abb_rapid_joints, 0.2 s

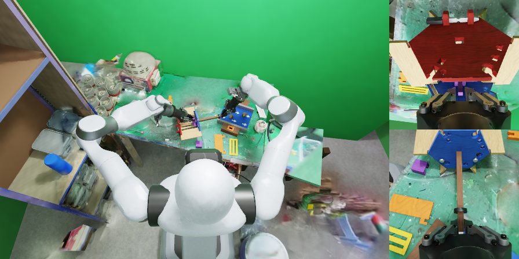R joints 41 67 -114 53 64 11 -66, 591 -169 98, -9 40 -91, 98 21 0, 12. L joints -31 -50 87 -82 112 -12 -35, 552 13 123, 14 -68 -72, 98 20 0, 19. Camera -128 30 1247, 48 -2 -88, -2 -100 1
T_ROB_R: MoveAbsJ [41.0,66.7,-113.8,53.2,64.1,11.1,-66.1], vmax, fine, tool0;
T_ROB_R: g_MoveTo 11.9;
T_ROB_L: MoveAbsJ [-31.3,-49.7,86.8,-82.4,111.5,-12.0,-35.3], vmax, fine, tool0;
T_ROB_L: g_MoveTo 19.2;

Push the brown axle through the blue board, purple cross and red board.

T_ROB_R: g_MoveTo 0.0;
T_ROB_L: MoveAbsJ [-32.9,-47.7,86.9,-83.7,111.7,-12.5,-36.5], vmax, fine, tool0;
T_ROB_L: g_MoveTo 19.6;
